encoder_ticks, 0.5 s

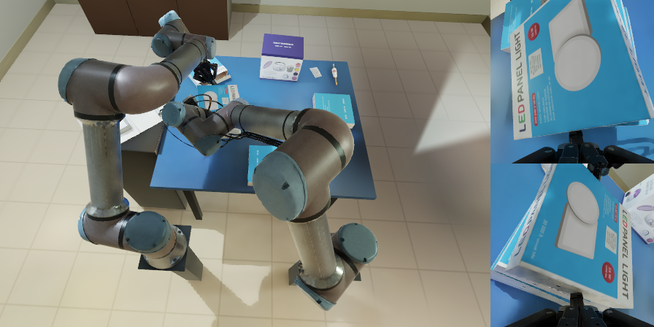R joints 136 -61 96 -134 -129 195, 477 148 142, 53 -35 -77, 31 -76 56, 0. L joints 81 -52 73 -101 -123 -2, 680 188 144, -21 -52 -83, 0 85 -53, 0. Camera -189 28 986, 49 1 -87, 5 -100 2
3599,1350,3140,527,579,4265,0,2974,1452,2876,901,646,2031,0

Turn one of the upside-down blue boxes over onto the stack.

3609,1370,3097,591,568,4344,0,2963,1473,2837,949,654,2084,0
